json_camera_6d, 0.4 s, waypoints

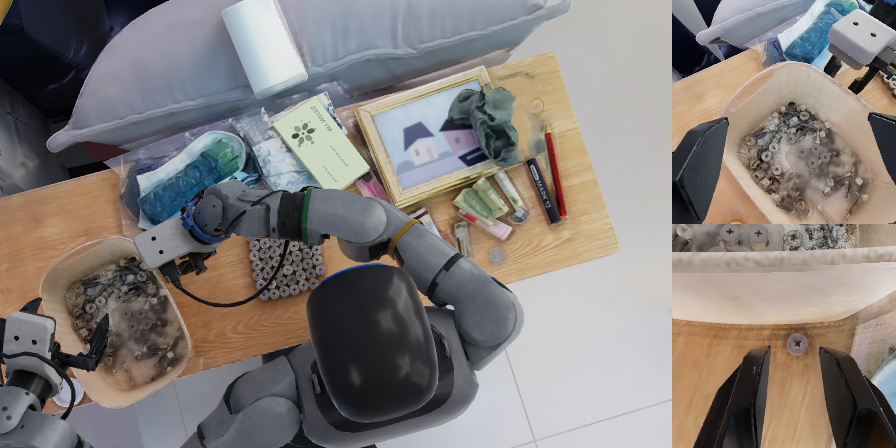R -232 55 1180, -55 47 69, -51 -84 17, 28. L -321 108 1010, 19 -67 72, 97 22 -5, 82. Camera 1205, 0 -19 -98
{"right": {"position": [-0.232, 0.055, 1.180], "rotation": [-0.659, 0.261, -0.705, -0.513, -0.842, 0.168], "gripper": 0.028}, "left": {"position": [-0.321, 0.108, 1.010], "rotation": [0.120, -0.709, -0.695, 0.975, 0.217, -0.052], "gripper": 0.082}}

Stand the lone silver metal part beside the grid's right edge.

{"right": {"position": [-0.239, 0.057, 1.195], "rotation": [-0.666, 0.256, -0.701, -0.505, -0.846, 0.171], "gripper": 0.027}, "left": {"position": [-0.321, 0.108, 1.010], "rotation": [0.121, -0.709, -0.695, 0.975, 0.217, -0.052], "gripper": 0.082}}
